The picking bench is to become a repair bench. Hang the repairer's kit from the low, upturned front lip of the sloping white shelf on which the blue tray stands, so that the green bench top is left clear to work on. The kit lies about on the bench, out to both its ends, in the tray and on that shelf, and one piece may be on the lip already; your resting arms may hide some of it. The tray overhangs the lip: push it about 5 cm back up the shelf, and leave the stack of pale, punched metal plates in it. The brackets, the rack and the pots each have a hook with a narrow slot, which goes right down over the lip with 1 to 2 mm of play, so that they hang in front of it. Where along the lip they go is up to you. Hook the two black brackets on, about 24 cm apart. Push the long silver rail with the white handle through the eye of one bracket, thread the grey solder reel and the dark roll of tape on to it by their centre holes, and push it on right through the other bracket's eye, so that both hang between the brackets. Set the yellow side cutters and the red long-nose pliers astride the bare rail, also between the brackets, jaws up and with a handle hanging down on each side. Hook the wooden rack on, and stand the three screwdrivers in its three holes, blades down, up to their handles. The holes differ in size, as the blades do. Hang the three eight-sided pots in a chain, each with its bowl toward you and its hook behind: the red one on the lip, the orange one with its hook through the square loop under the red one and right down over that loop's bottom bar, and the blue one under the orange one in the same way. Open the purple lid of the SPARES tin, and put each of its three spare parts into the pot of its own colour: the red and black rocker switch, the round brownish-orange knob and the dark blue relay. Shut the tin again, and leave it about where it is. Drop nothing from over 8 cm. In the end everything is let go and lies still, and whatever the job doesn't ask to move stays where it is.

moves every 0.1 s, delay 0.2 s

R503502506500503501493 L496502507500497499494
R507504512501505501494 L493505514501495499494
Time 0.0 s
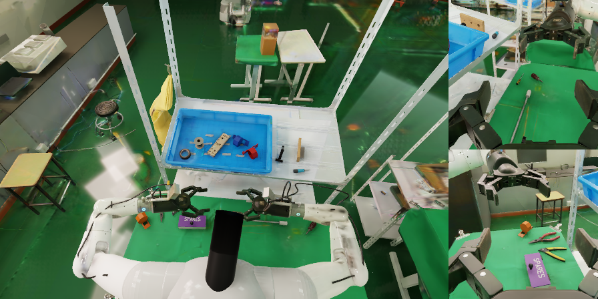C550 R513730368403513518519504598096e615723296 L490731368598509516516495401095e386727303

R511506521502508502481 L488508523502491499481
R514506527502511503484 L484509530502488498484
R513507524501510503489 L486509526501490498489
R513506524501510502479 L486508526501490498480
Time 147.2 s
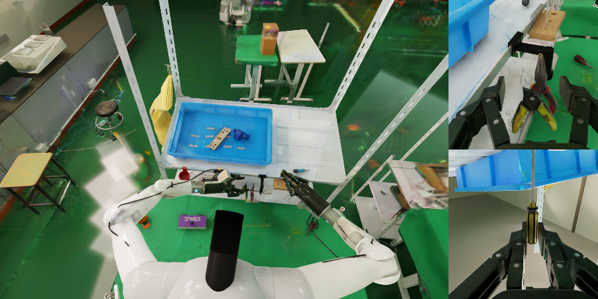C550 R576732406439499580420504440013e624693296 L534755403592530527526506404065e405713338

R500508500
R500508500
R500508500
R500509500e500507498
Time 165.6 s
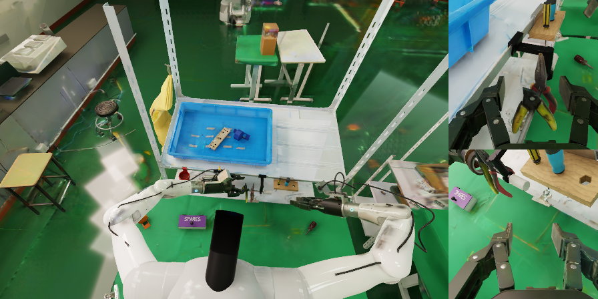C550 R594758382441568543580541544049e625683293 L534755403592530527526506404065e405713338

R535528499478532501500
R535530499479531500500
R538538496481527498500
R539544495483524495500
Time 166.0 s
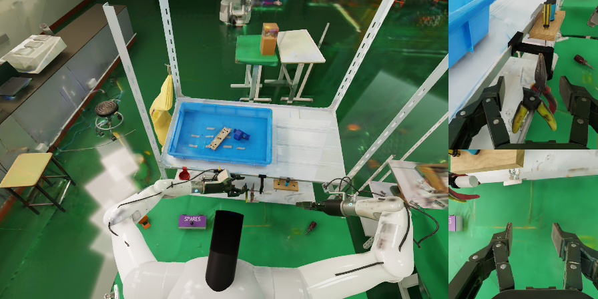C550 R607769381457581541585551487049e624680295 L534755403592530527526506404065e405713338

R542551492484522492500
R542554491485519491500
R540553491487517490500
R539550491488517490500
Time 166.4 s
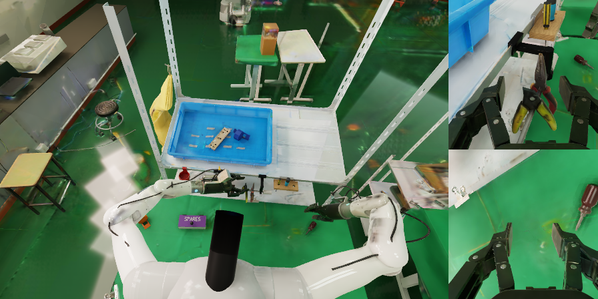C550 R623789378477592531577537448049e622681301 L534755403592530527526506404065e405713338

R528536494492511493500
R519524496496507495500e495513511
R509512499498504497500e499508502
R503504500
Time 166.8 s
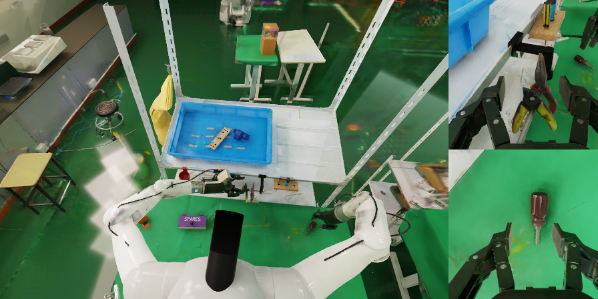C550 R636805374491597522569522431049e619684309 L534755403592530527526506404065e405713338

hold
hold
hold
hold
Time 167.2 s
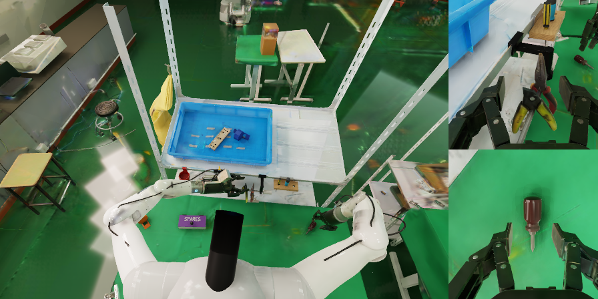C550 R636806374493597522569521430049e619687310 L534755403592530527526506404065e405713338

hold
R500506500
R499512501
R497518503
R496519504501499501500
R496517503
R498509503
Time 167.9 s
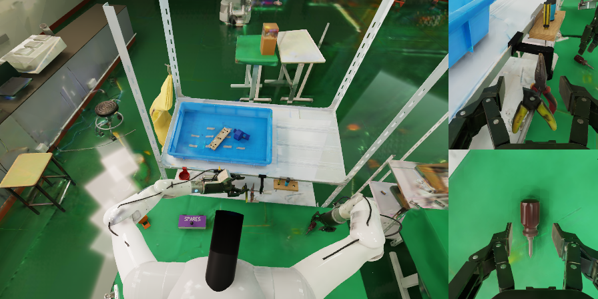C550 R636812374492597521569521431049e618689311 L534755403592530527526506404065e405713338

R497507504
R498508503
R497508502
R498507503
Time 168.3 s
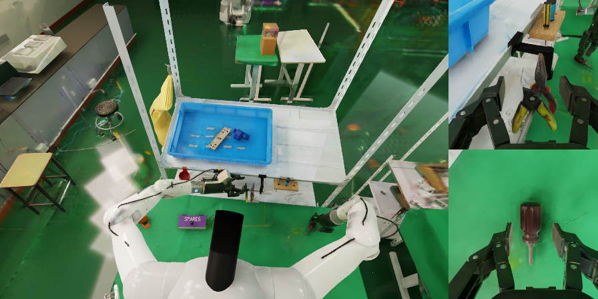C550 R635817375492597522569521431049e617692312 L534755403592530527526506404065e405713338

R498506503
R498506503
R498506503
R498504503
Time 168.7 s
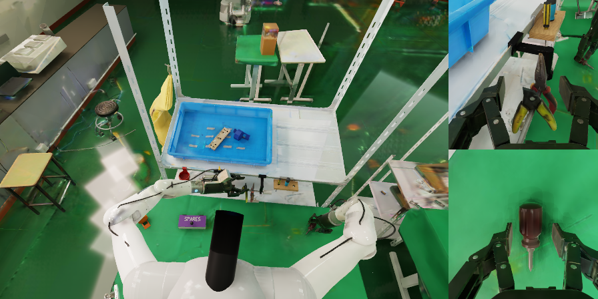C550 R635819375492597522569521431049e617694314 L534755403592530527526506404065e405713338

R499502502500500500460
R499500502501500500460
R498500501501500500463
R500500500500500500473
